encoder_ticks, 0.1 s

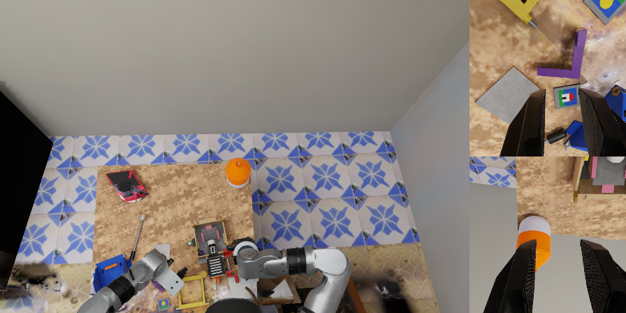R joints -102 -52 83 -34 -28 0 76, 266 -29 198, 51 8 -86, -16 99 -1, 29. L joints -64 88 -79 -25 10 4 -70, 187 225 86, -8 10 -99, -76 63 13, 21. Camera 73 13 1146, 44 -3 -90, -3 -100 2
893,1461,2997,1659,1734,2049,2914,29,1322,3051,1144,1767,2160,2092,1251,21

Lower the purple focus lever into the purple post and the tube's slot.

893,1461,2997,1659,1734,2049,2914,28,1365,2990,1092,1738,2237,2181,1234,21
